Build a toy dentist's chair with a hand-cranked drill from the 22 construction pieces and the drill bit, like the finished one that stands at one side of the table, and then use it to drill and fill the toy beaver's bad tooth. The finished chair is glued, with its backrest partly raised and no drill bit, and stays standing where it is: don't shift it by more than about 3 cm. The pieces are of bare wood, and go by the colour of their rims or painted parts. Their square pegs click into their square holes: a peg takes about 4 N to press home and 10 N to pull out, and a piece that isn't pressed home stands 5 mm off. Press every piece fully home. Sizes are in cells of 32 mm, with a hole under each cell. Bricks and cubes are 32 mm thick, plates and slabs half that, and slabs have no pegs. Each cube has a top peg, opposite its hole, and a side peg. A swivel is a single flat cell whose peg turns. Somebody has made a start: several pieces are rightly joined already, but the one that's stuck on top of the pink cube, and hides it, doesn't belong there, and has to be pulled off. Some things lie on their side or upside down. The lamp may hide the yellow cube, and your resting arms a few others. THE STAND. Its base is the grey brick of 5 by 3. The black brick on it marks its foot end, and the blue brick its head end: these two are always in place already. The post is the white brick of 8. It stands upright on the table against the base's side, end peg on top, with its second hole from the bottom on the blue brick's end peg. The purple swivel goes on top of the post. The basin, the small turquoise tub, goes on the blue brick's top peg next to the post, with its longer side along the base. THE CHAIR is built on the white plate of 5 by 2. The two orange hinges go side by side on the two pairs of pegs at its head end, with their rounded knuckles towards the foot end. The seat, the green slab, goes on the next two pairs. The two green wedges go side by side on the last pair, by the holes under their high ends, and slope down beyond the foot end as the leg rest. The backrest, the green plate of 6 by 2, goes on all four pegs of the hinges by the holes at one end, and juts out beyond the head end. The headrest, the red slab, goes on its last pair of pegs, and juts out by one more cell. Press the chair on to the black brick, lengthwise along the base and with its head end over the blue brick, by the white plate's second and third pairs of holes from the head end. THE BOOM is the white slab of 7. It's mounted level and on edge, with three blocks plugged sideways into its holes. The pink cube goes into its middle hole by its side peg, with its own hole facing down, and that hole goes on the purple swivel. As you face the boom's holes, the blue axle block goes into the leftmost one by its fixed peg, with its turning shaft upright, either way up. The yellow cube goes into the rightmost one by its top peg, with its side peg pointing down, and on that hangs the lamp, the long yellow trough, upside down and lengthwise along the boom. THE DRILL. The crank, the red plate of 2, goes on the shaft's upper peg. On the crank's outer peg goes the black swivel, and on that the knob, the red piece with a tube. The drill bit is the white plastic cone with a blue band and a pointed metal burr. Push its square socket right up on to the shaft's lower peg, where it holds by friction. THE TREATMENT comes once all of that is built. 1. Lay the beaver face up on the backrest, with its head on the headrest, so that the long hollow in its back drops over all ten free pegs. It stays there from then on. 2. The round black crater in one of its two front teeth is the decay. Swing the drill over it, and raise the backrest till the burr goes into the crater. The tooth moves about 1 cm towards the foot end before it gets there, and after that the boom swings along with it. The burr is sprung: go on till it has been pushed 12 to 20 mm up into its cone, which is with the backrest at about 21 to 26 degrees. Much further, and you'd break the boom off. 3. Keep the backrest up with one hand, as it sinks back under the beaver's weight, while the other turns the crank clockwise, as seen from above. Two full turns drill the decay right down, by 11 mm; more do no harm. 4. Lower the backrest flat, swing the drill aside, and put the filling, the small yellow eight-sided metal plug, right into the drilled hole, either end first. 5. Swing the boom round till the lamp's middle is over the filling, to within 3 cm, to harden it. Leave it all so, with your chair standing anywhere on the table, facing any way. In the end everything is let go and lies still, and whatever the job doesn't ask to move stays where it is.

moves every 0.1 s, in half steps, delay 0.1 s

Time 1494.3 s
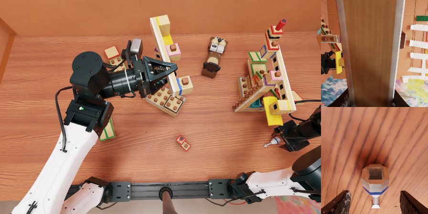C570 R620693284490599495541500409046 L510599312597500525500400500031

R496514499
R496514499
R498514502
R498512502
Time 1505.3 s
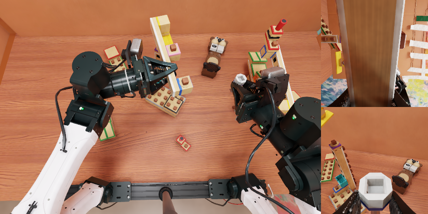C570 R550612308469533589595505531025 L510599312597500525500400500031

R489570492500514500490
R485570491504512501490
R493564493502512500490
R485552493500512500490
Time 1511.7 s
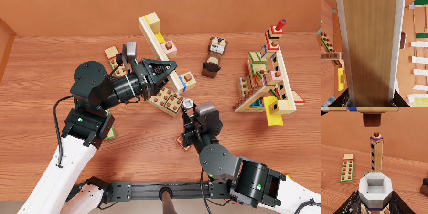C570 R519621297468523592595499533025 L509598314590502543503400497031

R508482500502506502490 L503508494
R508488501502506502490 L503508494
R508490501502506502490 L503508494
R506490501 L503508494
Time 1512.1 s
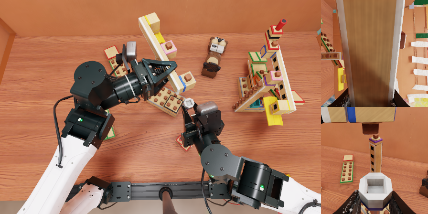C570 R519620297469523592595500532025 L509598314590502543503400497031

R506492501 L503506494
R506490501 L503504496
R508492501
R506492501
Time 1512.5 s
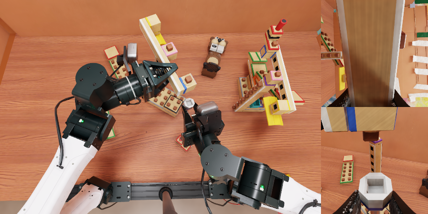C570 R519620297469523592595500532025 L510599313590502543504400496031

R506492503
R506492503
R506492501
R508492501
R508492501
R506492501
R506492503
R506492503
R506492501
R506492501
R508492501
R506492501
R506492503
R506492503
R506492501
R508492501
R508492501
R500488510502502502490
R494486519
R490484522502496502490
R489488524500494502490
R490492521500492500490
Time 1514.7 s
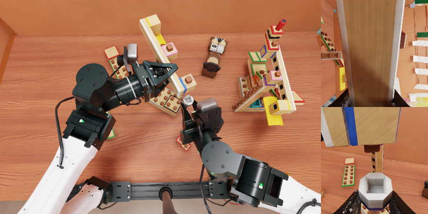C570 R518618298468522592594502533025 L510599313590502543504400496031

R488490520500490500490
R488490520502490500490
R488492520502490500490
R489492516502490500490
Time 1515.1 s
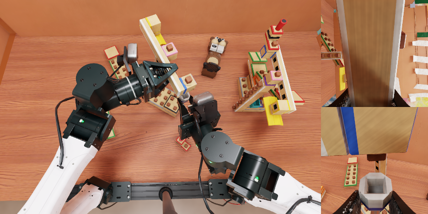C570 R516619302464523590593502537025 L510599313590502543504400496031

R489498516500490500490
R494492511500492500490
R497484506
R502478500498496498490
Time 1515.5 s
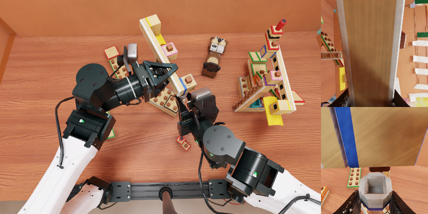C570 R515618303460523589591503541025 L510599313590502543504400496031

R507476497497498495490
R508482501
R505486505
R505494505
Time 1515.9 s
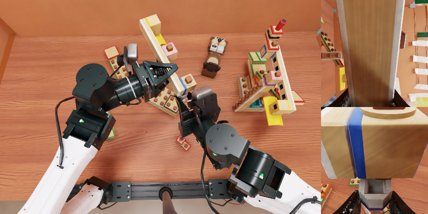C570 R515616302458525587590502543025 L510599313590502543504400496031

R505496505
R507496505
R507496505
R507496505
R507496505
R507496505
R505494505
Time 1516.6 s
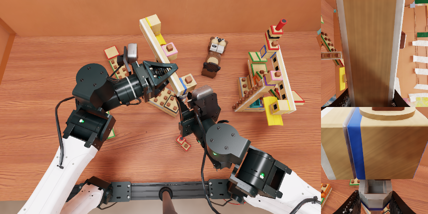C570 R515616303458525587590502543025 L510599313590502543504400496031

R503496505
hold
hold
hold
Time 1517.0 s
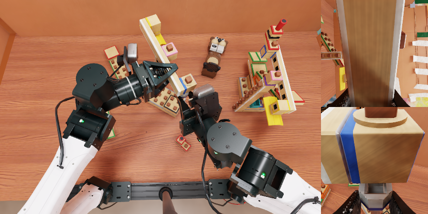C570 R516615303459525588591502542025 L510599313590502543504400496031

hold
R502498502502502500490
R502496502502504500490
R504494503
R503492505504504503490
R504490503504504503490
R504492503
R504496503
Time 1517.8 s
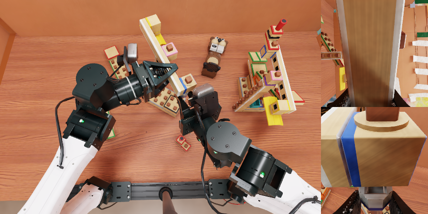C570 R515615303459524588591502542025 L510599313590502543504400496031

R502496502
R502496500
R504494501
R504494501
R504494501
R502494500
R502494500
R502494500
R504494501
R504494501
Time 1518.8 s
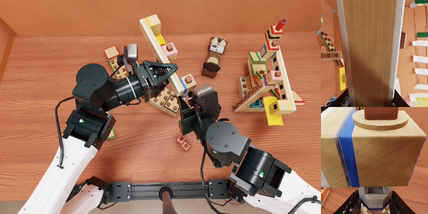C570 R515615304460524588591502541025 L510599313590502543504400496031

R504494501
R502494500
R502494500
R502496500
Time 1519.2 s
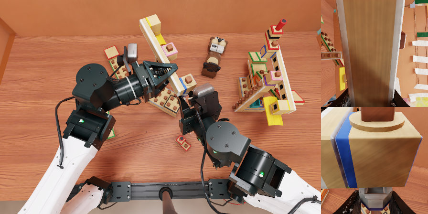C570 R516615304460524589591501541025 L510599313590502543504400496031

R502496500
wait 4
R500496498502498502490
R498496498
R501492494
R501488492501498504490
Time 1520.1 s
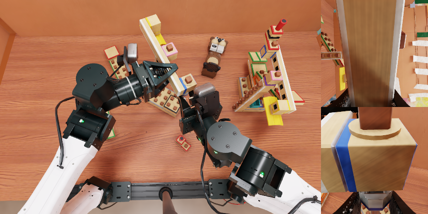C570 R516614304460523589592502540025 L510599313590502543504400496031

R503488493501498506490
R501492492499498506490
R496498497500496500490
R494500501503496496490
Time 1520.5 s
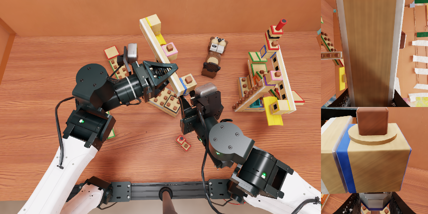C570 R516613304460522589591503540025 L510599313590502543504400496031

R498500502503498496490
R500500502503500496490
R502498498500502502490
R505494495498502510490
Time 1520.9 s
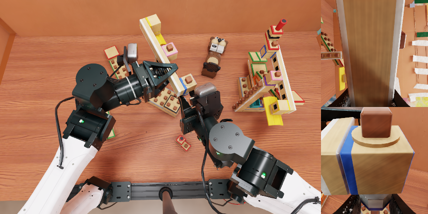C570 R516613304460521589591501541025 L510599313590502543504400496031

R503492494498500510490
R501490494500500510490
R503490496501500506490
R505490497
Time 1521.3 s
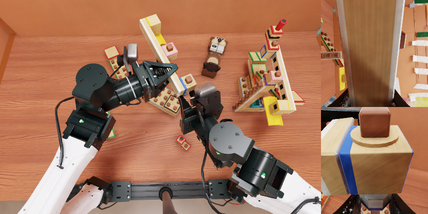C570 R516613304460521589591502541025 L510599313590502543504400496031

R502494498502500502490
R500498500
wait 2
R500504498
R500504498
R502504500
R502504500
R500504498
R500504498
R500504498
R502504500
R502504500
R500504498
R500504498
R500504498
R502504500
R502504500
R500504498
R500504498
R500504498
R502504500
R502504500
R500504498
R500504498
R502504498
R502504500
R502496498 L500506502498500502490
R505486497502500502490 L501514504
R505476497503500505490 L501520506495498503490
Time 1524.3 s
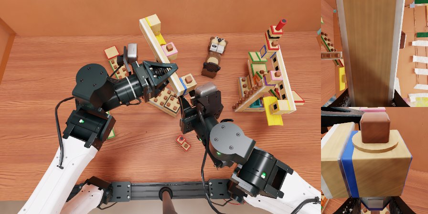C570 R516612304459520589591503541025 L510599313590502543504400496031

R507466497505500507490 L500526508495498505490
R509460496507500507490 L502534509493498505490
R509456496506500509490 L502538509493500505490
R507454495506500509490 L502538511493500507490
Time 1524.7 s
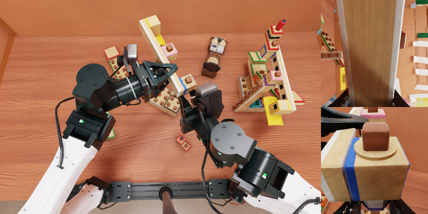C570 R516611304459520589591503541025 L510600313590502543504400497031

R509446496508500512490 L504540511493500507490
R509440496510500514490 L504544513493500507490
R509436496512500514490 L504548513490498508490
R511434496512500514490 L504550513490498508490
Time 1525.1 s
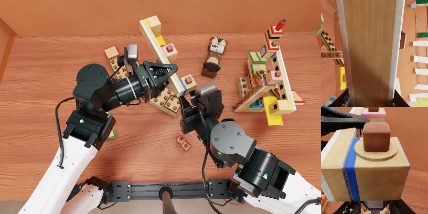C570 R516611304459521589591502541025 L510600313590502543504400497031

R511436496514500511490 L503550515490498508490
R511436496519502510490 L503550515490498508490
R511436496513502508490 L503550515490498508490
R511438494504500509490 L503550515490498508490
R511438496501500516490 L503552515490498508490
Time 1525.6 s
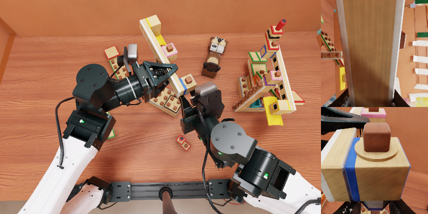C570 R516611304460522589591500541025 L510600313590502543504400496031

R505438495503500527490 L503552515490498508490
R505436495511500530490 L503550515490498508490
R505434495516500534490 L504548513490498508490
R507438497521500526490 L503548515490498508490
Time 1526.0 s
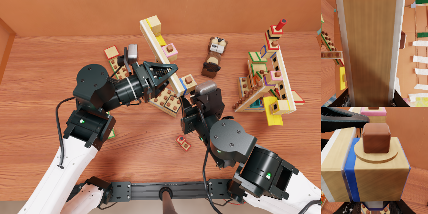C570 R516611304459524588591502541025 L510600313590502543504400496031

R511444494523500519490 L504550513492500509490
R514444490516500513490 L504550509490502508490
R514444488508500512490 L507550507490504508490
R514444488506500513490 L507552507490504508490
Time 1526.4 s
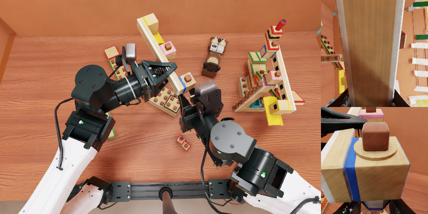C570 R515611304460519589591502541025 L509599314589501545504400495031

R514438490507500516490 L505548507490502508490
R510430492510498520490 L504544509491500506490
R508430491512498521490 L502542509493500507490
R508428489512498521490 L502542509493500507490
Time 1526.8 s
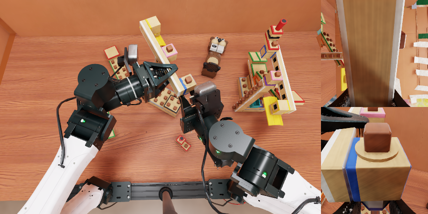C570 R516612304461522589591500540025 L510601314590503543504400497031

R508430489512498521490 L502542509493500507490
R508430491512498521490 L502542509493500507490
R510430492512498521490 L502542509493500507490
R505446493509498516490 L503532507493500505490
R505458495508498514490 L503526507495500505490
R503466494506498511490 L501518504
R503466494506498511490 L501518504495500503490
R503474496504500509490 L501512504
R500478498505500507490 L501508504498500502490
R500484498503500507490 L502504502
R500490500503500505490 L502502502500500500490
R500496500502500502490 L500498502
R500502502 L500494500
L500494500
L500494500
L500494500
R498502500502500502514 L500494500
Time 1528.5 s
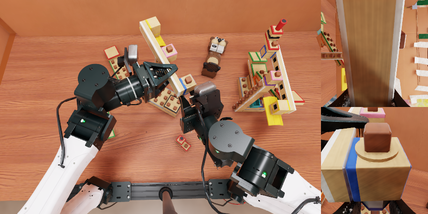C570 R516613304461522589592500540025 L510601314590503544505400498031

R498500500500500500509 L500492500
R500500498500500500507 L500492500
L502488498
L502486498
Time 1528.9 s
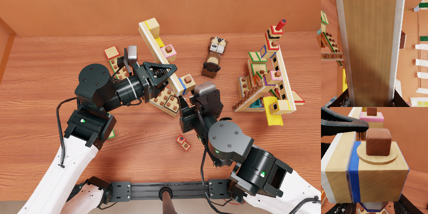C570 R516612305461521590592500540034 L509602314589504545505400499031

L502486498
L502486498
L502486498
L502486498
L502486498
L501486496
L501486496
